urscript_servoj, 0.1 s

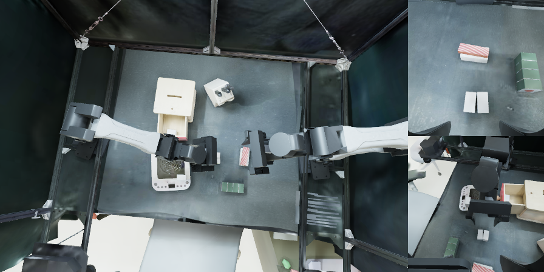R joints 0 71 71 -41 -1 0, -58 -142 261, -14 75 -65, 98 18 -1, 74. L joints 5 113 74 -8 -10 -11, -52 -12 67, 7 -69 -72, -99 -10 0, 74. Camera -149 -10 1048, 18 1 -98, 9 -100 0
servoj([0.0039, 1.2315, 1.2417, -0.7160, -0.0135, -0.0063]) # right
rq_move(1) # right
servoj([0.0834, 1.9721, 1.2842, -0.1324, -0.1727, -0.1848]) # left
rq_move(0) # left

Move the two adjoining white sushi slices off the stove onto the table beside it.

halt
